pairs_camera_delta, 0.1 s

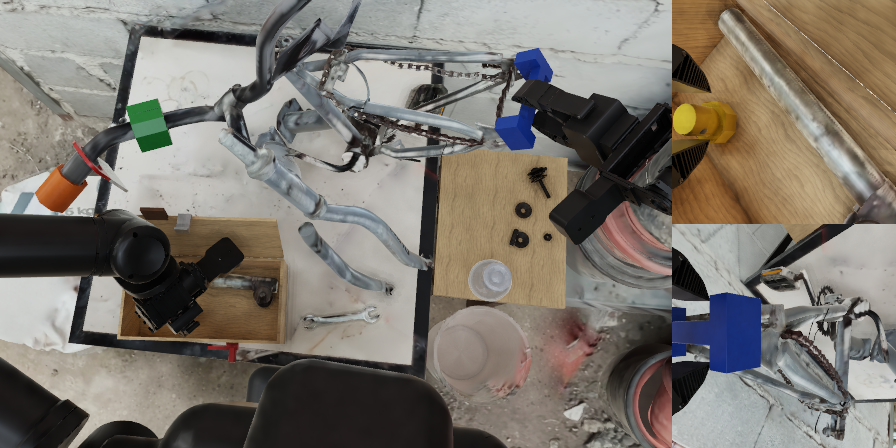R 264 -161 751, -43 -45 78, -63 -47 -62, 50. L -289 163 987, -26 30 92, 66 75 -5, 40. Camera 1051, 0 -22 -98

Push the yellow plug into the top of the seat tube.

R: position x=+0 y=+0 z=+0 grip=+1 | L: position x=-2 y=+3 z=+2 rotation rx=-0.4 ry=+0.0 rz=+0.0 grip=-40
